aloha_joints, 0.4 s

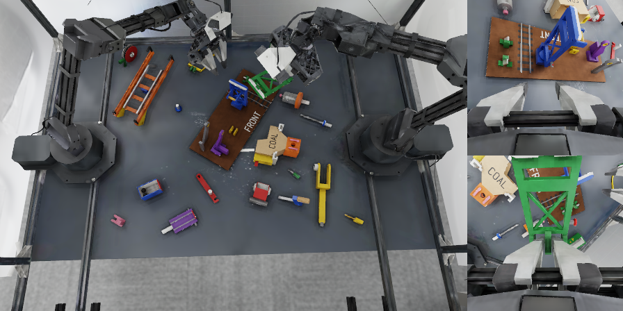R joints -26 -10 14 0 72 -61, 145 -150 244, 7 21 -98, 78 59 19, 10. L joints 48 39 -15 -46 84 88, 254 35 89, -62 -45 -64, -76 53 37, 43. Camera -319 -13 968, 30 1 -95, -2 -100 -1
[0.837, 0.685, -0.262, -0.810, 1.462, 1.532, 0.70, -0.448, -0.173, 0.243, 0.001, 1.256, -1.062, 0.16]

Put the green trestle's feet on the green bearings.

[0.837, 0.685, -0.262, -0.810, 1.462, 1.532, 0.70, -0.440, -0.177, 0.229, 0.003, 1.260, -1.060, 0.00]
